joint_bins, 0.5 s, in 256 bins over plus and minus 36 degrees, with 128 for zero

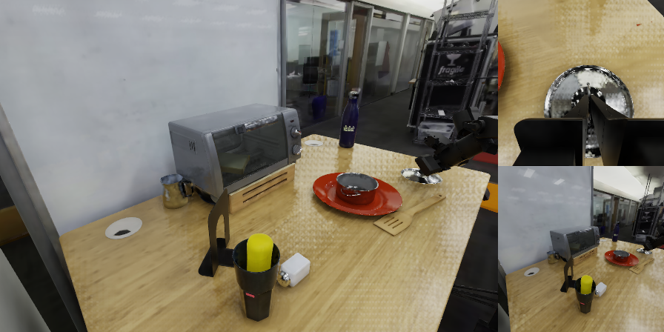R joints -50 144 133 -44 -21 -27, 444 -431 49, 61 -18 -77, -28 -96 0, 1. Camera 246 482 423, 71 -57 -42, -64 -77 -3

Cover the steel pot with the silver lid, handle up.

128 128 128 128 128 128 0
